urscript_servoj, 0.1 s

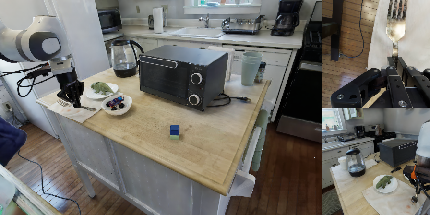R joints -2 5 18 -153 -4 157 99, 402 121 57, 0 1 -100, 98 19 0, 11. Camera 26 -559 442, 71 46 -53, 51 -86 -6
servoj([-0.0342, 0.0810, 0.3065, -2.6655, -0.0641, 2.7365, 1.7234])
rq_move(223)

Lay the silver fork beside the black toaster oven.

servoj([-0.1150, -0.0078, 0.2543, -2.6505, -0.0388, 2.6574, 1.5921])
rq_move(255)
